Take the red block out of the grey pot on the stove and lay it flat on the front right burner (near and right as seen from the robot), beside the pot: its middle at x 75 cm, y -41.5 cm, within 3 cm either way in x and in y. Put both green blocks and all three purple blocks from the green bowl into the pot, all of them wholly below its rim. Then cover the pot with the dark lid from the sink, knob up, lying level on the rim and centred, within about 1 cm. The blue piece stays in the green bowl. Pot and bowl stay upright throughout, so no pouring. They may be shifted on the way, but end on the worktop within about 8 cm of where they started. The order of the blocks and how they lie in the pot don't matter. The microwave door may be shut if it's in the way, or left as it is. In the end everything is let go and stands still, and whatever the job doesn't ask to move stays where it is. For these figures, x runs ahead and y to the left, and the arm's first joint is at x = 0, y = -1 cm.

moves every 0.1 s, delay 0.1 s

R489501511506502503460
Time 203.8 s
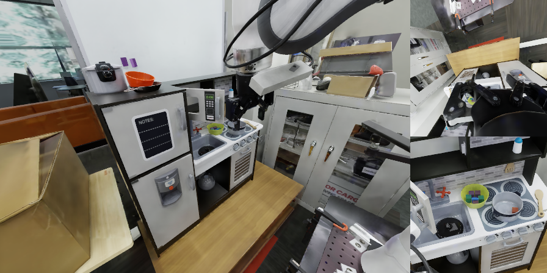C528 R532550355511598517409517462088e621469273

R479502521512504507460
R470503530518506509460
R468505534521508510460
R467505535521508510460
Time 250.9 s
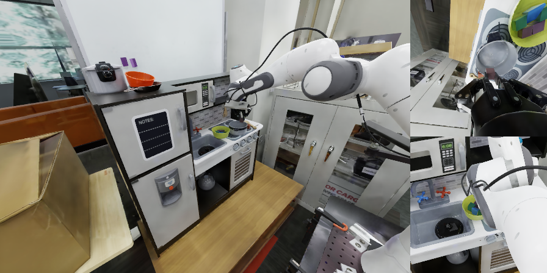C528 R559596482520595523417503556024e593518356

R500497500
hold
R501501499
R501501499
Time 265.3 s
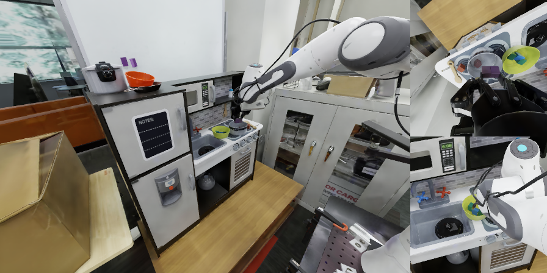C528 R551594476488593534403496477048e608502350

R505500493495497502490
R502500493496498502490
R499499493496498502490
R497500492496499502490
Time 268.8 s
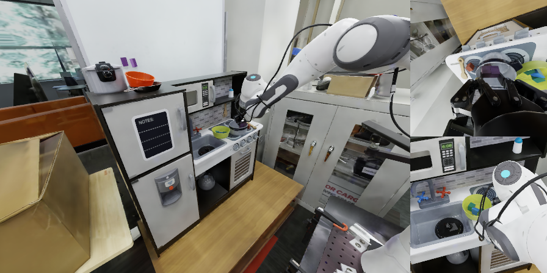C528 R558602475503588547408521467048e603500348

R493517503503499501490
R494516502
R493515502
R493512502
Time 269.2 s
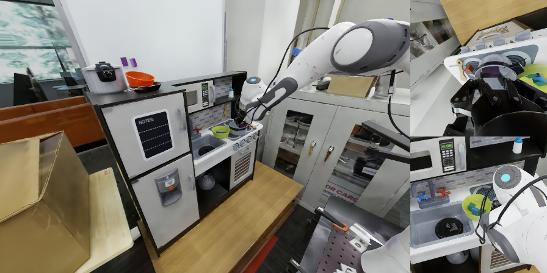C528 R558604475503588547408521467048e603501349

R492509502
R492507502503500501490
R492506503503500501490
R493506503503500501514
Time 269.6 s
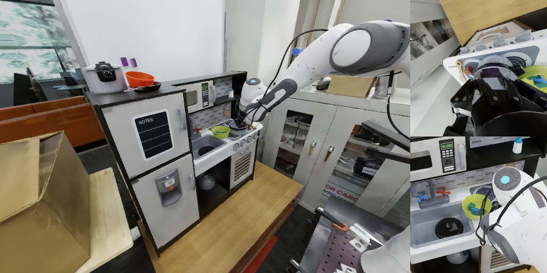C528 R558605475503588547408521467048e603502349

R493506503503500501509
R494506502502500501509
R496505501
R498502501
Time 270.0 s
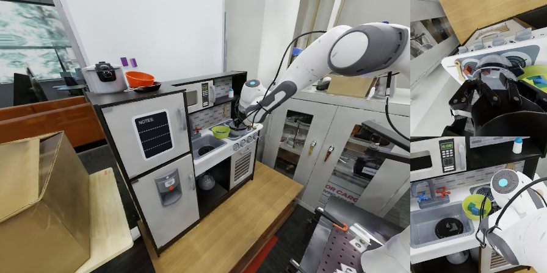C528 R556607475502587549408521467056e602503349

hold
R500498502
R500498502
R500498502
hold
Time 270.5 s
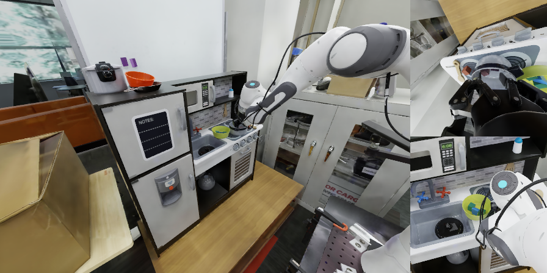C528 R556607476502587550408521467056e602503350

hold
hold
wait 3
R500487499
R500473498
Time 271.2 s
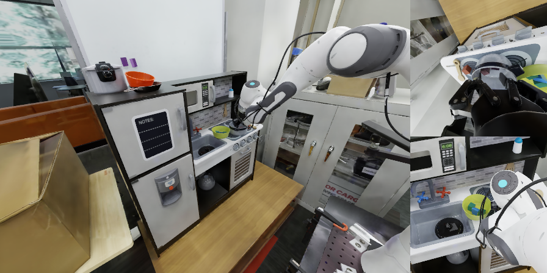C528 R556606476502587550408521467056e602502349

R493466496499492501500
R487463492497484502500
R481472489495478503500
R479483487495476503500
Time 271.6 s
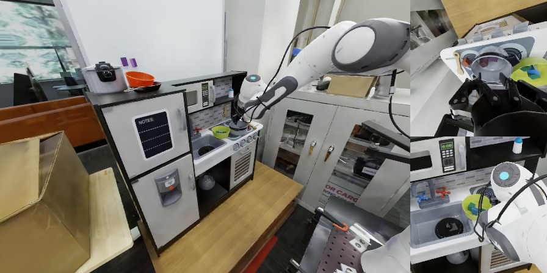C528 R552597477495586550411519458056e605501349

R473493486495474504500
R467499485495474504500
R463503485495473505500
R461504487495473505500
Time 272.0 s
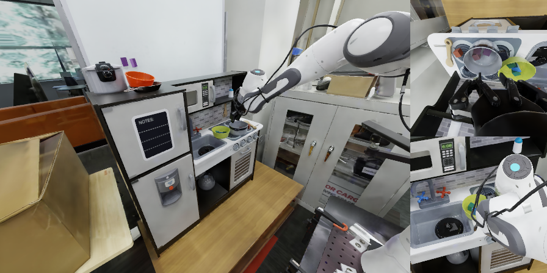C528 R545595474483588545422516439056e610501350

R460502490495473505500
R460501493495473506500
R459500494496473506500
R460499495496474507500
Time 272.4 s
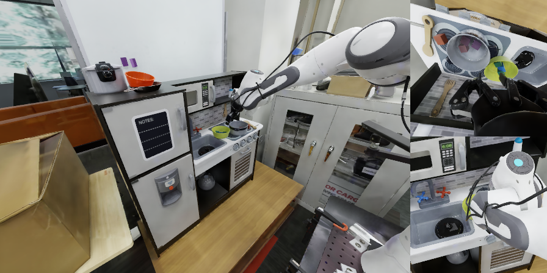C528 R533597470468589533442510419056e614507354

R470499498497481506500
R473501499497482506492
R475502498498482506492
R476502497498482506493
